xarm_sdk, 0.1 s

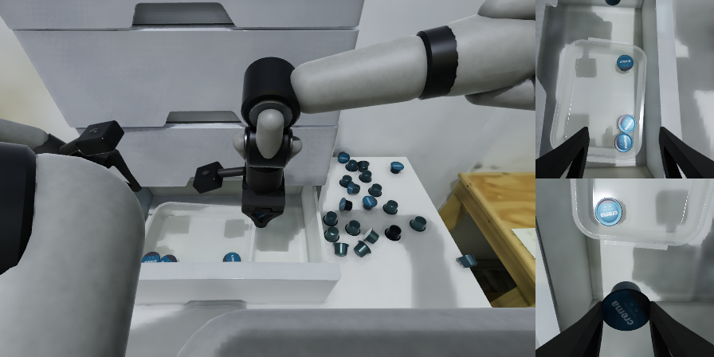R 359 71 194, 2 6 -100, 100 0 2, 36. L 339 287 256, 0 -62 -79, -100 -1 1, 56. Base. Camera 64 61 589, 70 0 -72, 0 -100 0
right.set_servo_cartesian([358.6, 71.0, 194.3, 179.0, -3.6, 89.8])
right.set_gripper_position(337)
left.set_servo_cartesian([338.6, 287.0, 256.1, 179.6, -38.3, -89.3])
left.set_gripper_position(533)
base.move(0.0, 0.0, 0.0)

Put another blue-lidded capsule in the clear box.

right.set_servo_cartesian([370.3, 87.3, 186.6, 178.9, -3.2, 89.1])
right.set_gripper_position(315)
left.set_servo_cartesian([338.9, 286.9, 256.2, 179.6, -38.3, -89.3])
left.set_gripper_position(531)
